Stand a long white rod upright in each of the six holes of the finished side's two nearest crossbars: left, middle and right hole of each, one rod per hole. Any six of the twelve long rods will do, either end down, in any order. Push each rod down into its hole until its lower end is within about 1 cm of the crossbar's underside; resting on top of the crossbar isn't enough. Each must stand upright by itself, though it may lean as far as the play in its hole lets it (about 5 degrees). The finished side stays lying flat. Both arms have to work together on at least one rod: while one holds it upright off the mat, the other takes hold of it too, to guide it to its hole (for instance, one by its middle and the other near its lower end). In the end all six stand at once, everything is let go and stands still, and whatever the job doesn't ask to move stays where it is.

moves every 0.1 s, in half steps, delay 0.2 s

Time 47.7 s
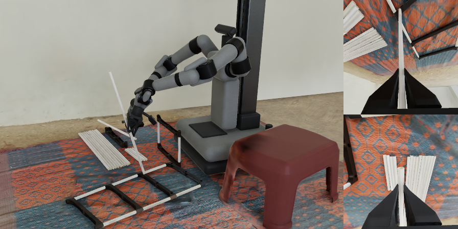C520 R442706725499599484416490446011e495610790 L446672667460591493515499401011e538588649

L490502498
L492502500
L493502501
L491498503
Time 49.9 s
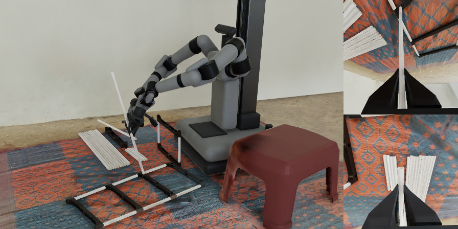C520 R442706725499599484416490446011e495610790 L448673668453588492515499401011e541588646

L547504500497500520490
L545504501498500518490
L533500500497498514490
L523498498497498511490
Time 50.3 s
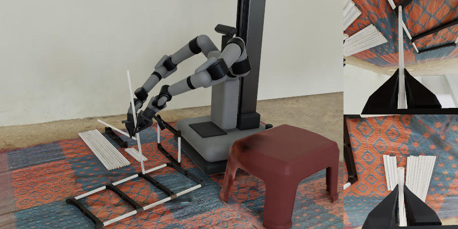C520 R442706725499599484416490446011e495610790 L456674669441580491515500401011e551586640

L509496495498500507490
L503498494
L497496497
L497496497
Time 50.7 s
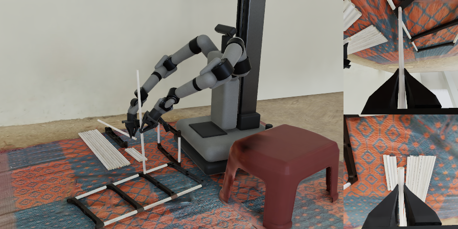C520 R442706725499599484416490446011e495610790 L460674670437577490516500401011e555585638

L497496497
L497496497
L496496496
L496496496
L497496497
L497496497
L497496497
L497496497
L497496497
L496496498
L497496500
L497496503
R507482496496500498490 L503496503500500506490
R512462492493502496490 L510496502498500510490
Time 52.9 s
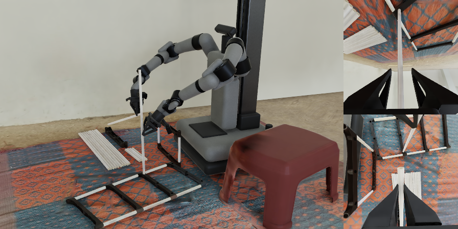C520 R454665715513589456412490454011e500592803 L464675670434575489515499401047e559585636

R542358469469506485490 L584416514499488499500
R542360466467506485490 L576408511500486497500
R541360462464506485490 L566400512500488497500
R544362459462504483490 L565398510499488496500
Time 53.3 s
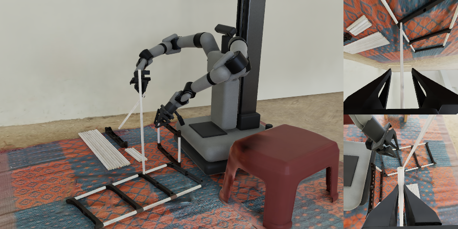C520 R462636708521574437409491460011e505583809 L481664674436576487519500402048e571575635

R547362453457502480490 L568400511499486496500
R547366451455502479490 L571402508500486497500
R543382449454502477490 L555432503499490499500
R541392447454502477490 L537458495497494500500e558468533
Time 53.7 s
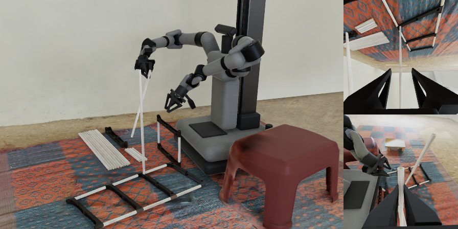C520 R471608698528549417407494465011e509578812 L495645678440578483527500404048e588564638

R546392435457500477490 L519482496e525474526
R553388422461500479490 L500486500
R556398414467498485490 L493490504
R552412415472498488490 L496496504
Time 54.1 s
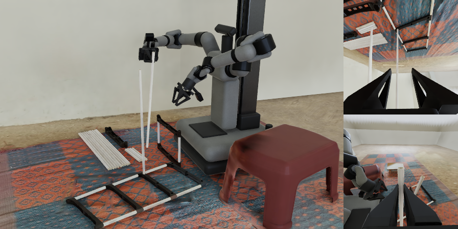C520 R478585687530517406405499469011e507578811 L503638677442579480531498405048e599559643

R537442437485498492490 L476496498
R527462458493496498490 L455498490e456480509
R505482482 L431498482e435480506
R499494493 L420496485
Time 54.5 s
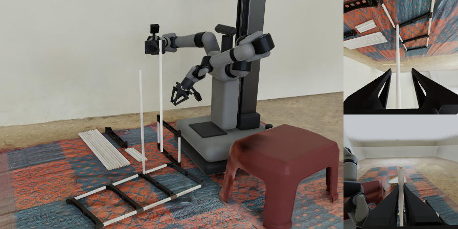C520 R487570673532500405405501468011e500581803 L500638676442579480531498405048e596558643

L435494492
L463504499
L487506507503502497460
L491498505503500500460
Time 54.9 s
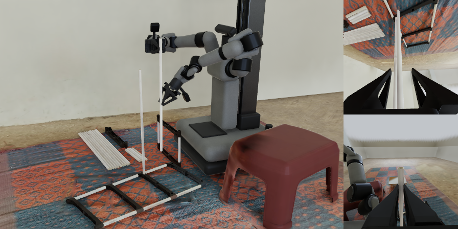C520 R487569671533499405405500467011e499581801 L487637671441578479531498405048e585556643

L497498508503500500467
L498498507503500500488
L498498507501500499490
L500498506501500499490
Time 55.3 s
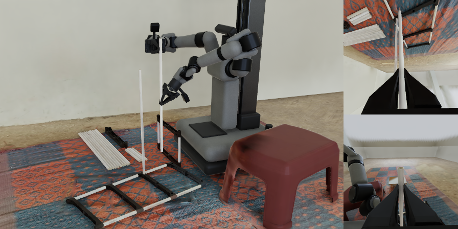C520 R487569671532499405405500468011e499581801 L486638671441578479531498405011e584556643

L497498506501500501490
L497498506
L498498504
L498498504
L498498504
L498498504
L498498504
L498498504
L497498506
L497498506
hold
R499500501500500500530
R499500501501500499530
R500500500501500499524
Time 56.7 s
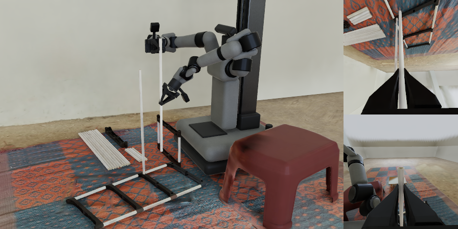C520 R487569671532499405405500468013e499581801 L485638672441578479531499405011e584556643

hold
hold
hold
hold
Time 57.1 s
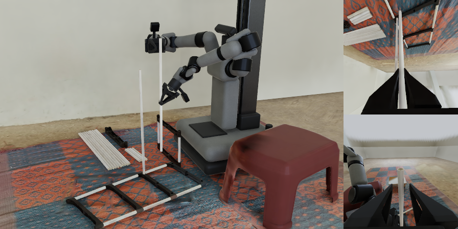C520 R487568671532499405405501468039e500581801 L485638672441578480531499405011e584556643

R494506520
R487508539
R479544577 L500506489
R478582603 L502512479500502497490
R472628595511502503500 L497526453502502496490
R471646574518502508500 L492538428502500493490
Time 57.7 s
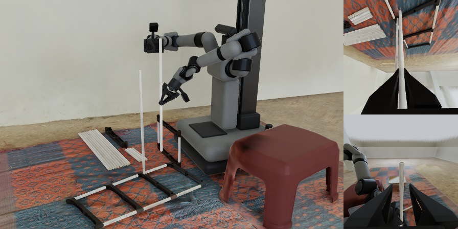C520 R485572681533499405405499467039e504581808 L485638672441579480531500405011e583557643

R480648555529496514500 L487546416502500487490
R476648547539494518500 L485548423503502486490
R459646544545496521500 L474546431503502486490
R452646542546496523500 L471548437503502483490
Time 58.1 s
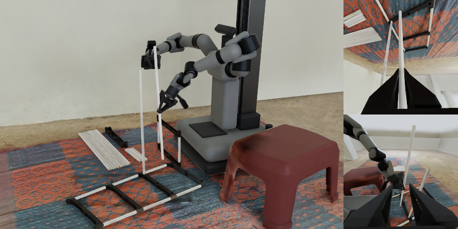C520 R479600695532516407406496467039e511583816 L483645658446583482531500405011e581559641

R451646538545496521500 L469552441505504482490
R452642534543494520500 L468554445506504480490
R447640534543494520500 L474548458505502482490
R444638531545494521500 L480538472503502486490
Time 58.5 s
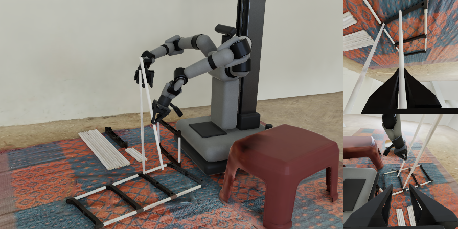C520 R467628704527551418407491464039e508587814 L477654644456589485531499405011e571564640

R443636529545494521478 L481534488502504493490
R443636527543494520478 L475532491
R446638524543494520489 L486530497
R448642521543494520500 L493526498
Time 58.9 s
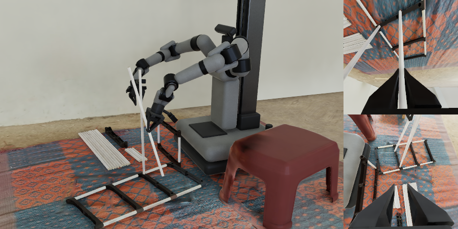C520 R453655711517578440410487458022e502595807 L472661639463592487530499405011e562570640

R456642514543494520500 L499518499
R459644511543494520500 L499512496
R470648503543494520500 L499506496
R479652498543494520500 L500504497
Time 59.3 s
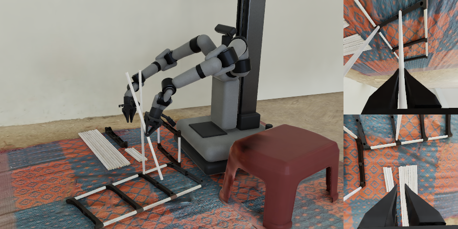C520 R439683717503595468413486453017e496605795 L471666639463592488530499404011e559572639

R493652484531494512500
R504650475515496505500
R512628478
R516604482
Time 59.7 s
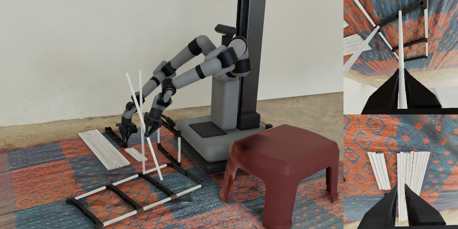C520 R433713719491599494415489448017e494618778 L471666639463592488530499405011e559573639

R513566485
R509540489
R506518489
R506508495
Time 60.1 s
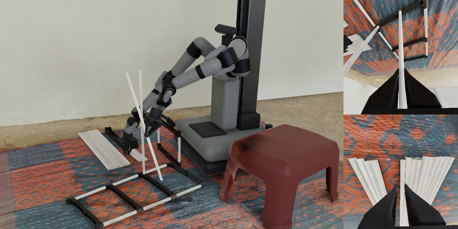C520 R434731718492600495415490448017e496628765 L471666639463592488529499404011e559573639

R506504497
R504504499
R504504499
R504504499
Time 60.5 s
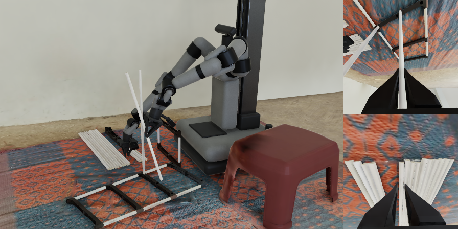C520 R434732717491599495416490447017e497629763 L470666639463592488529499404011e559573639

R504504499
R504504499
R503504500
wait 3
R500510500 L496500504
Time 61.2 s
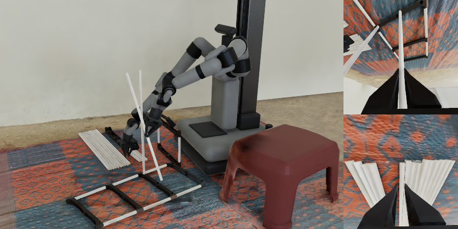C520 R434732717491599494416490447017e497629763 L470666639463592488529499404011e559573639

R500522500 L493502510
R504528499 L490506512
R509526495 L490506512
R510516496 L490508507
R514510500 L489508502
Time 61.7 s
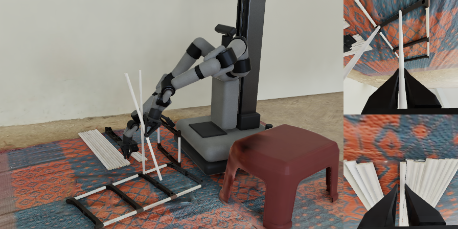C520 R434736717491599495416490447017e497631760 L470667640463592488528499404011e558573640

R513506505 L492510500
R507502507 L494510500
R504500510 L497510500
R504500507 L499506499
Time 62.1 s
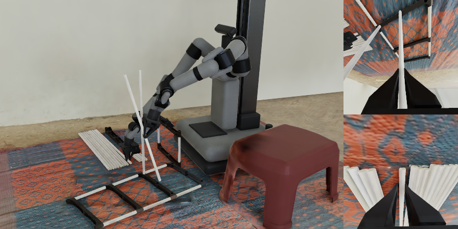C520 R436738716492599494416490446017e498632759 L468669641463592489528499404011e556575640

R503500506 L497506497
R501502504 L497508497
R501502504 L497510497
R503502503 L499506499
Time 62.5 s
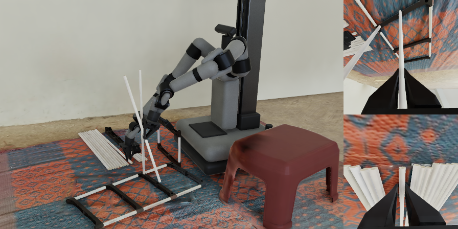C520 R437738717492599494416490447017e498632761 L468670641463592488529500404011e556576640

hold
hold
hold
hold
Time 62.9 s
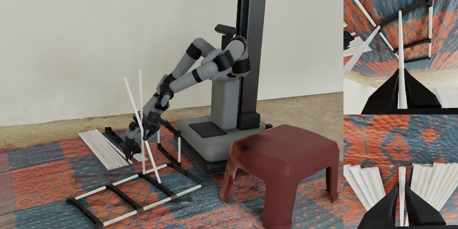C520 R437738718492599494416490447017e498632761 L468672641463592488529499404011e555576640

hold
hold
hold
hold
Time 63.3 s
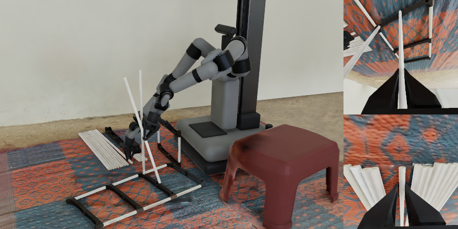C520 R437738718491599494416490447017e498632762 L468672641463592488529499404011e555576640

L496500498
L493502498
L494506500
L500510503
L500510503
L501512501
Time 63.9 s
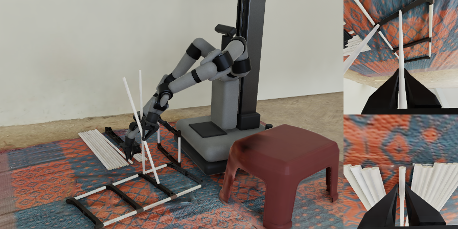C520 R437738718491599494416490447017e498632762 L467672641463592487529499404011e555577640

L503512503
L503510503
L506510503
L506510503
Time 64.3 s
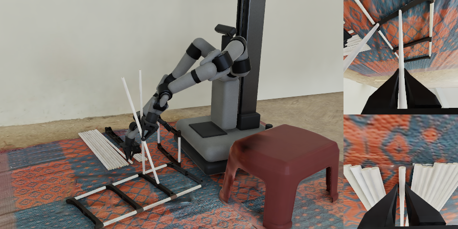C520 R437738718491599494416490447017e498632762 L466672640462592487529499404011e554577640

L506510503
L506510503
L506510503
L506510503
L506510503
L507508502
L507508502
L507508502
L507508502
L506504503
L503498503
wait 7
L503498500
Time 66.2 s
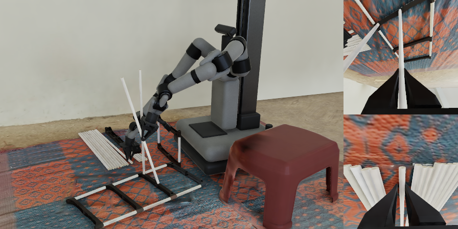C520 R437738718491599494416490447017e498632762 L466672641462592487529499404011e554577640

L504498504
L503500503
L501500501
L499502499
L497506497
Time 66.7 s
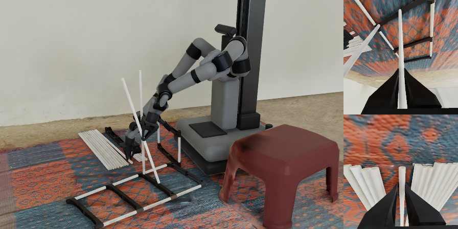C520 R437738718491599494416490447017e498632762 L466672642463592488528499404011e554577640

L496508496
L495510494
L497510497
L499508499
L501508499
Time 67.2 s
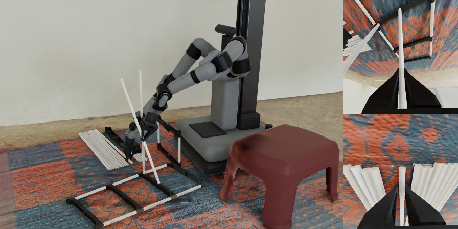C520 R437738718491599494416490447017e498632762 L465672641463592488529499404011e553578640

L501508499
L503508500
L503508500
L503508500
L503508500
L503508500
L503508500
L503508500
L503508500
L503508500
L499504499
L493498496
L490498495
L490500495
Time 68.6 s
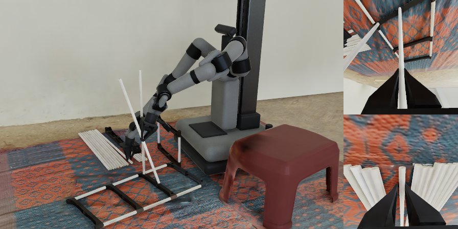C520 R437738718491599494416490447017e498632762 L465673641463592487529499404011e553578641

L489500494
L489502494
L489504497
L492506497
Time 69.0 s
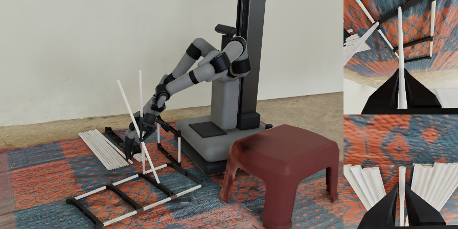C520 R437738718491599494416490447017e498632762 L464673640463592488530499404011e552579641

L494504497
L497502497
hold
hold
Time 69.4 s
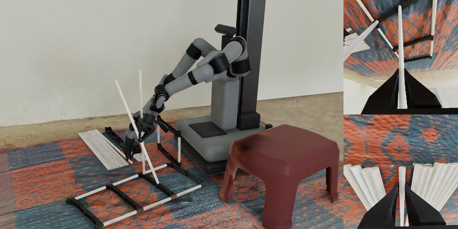C520 R437738718491599494416490447017e498632762 L462673640463592488529499404011e551580641

hold
R499498501 L499504499
R497498500500498500500 L499504499
R499498499500498500483 L510502502500500506490
R499498499500498500483 L518498505498500510490
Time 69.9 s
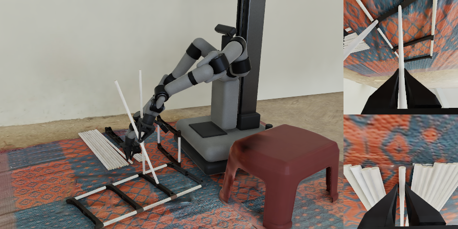C520 R437738718492599494416490447017e498632762 L462674640463592488529499404011e551580641

R497498500500500500489 L534496510497500514490
R497498500500500500490 L544494511495500518490
R501488501500498500490 L551494513494500520490
R506478503 L556496510492498521490
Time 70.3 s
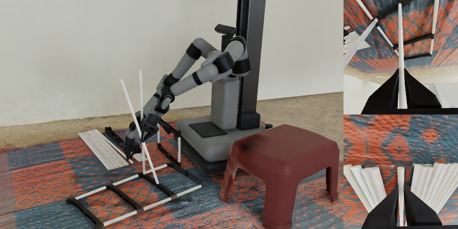C520 R437738718492599494416490446011e498632763 L466673641454588486529500404011e557578639

R507456510 L555500509492498521490
R501432518 L554502507495498521490
R492410524497502500490 L542500504495498515490
R485400528494502497490 L531496501495498513490
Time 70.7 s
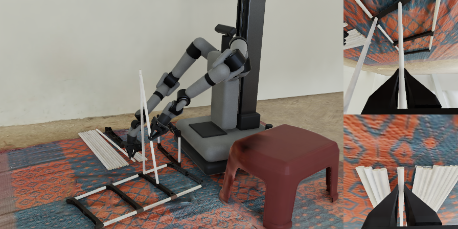C520 R441733717493599493417490445011e497629769 L475672644441578482529499404011e568575636

R481398529493502496490 L511492498497498508490
R482400525489502494490 L503492497
R488426519492500494490 L494490497
R490452515494500497490 L496492496
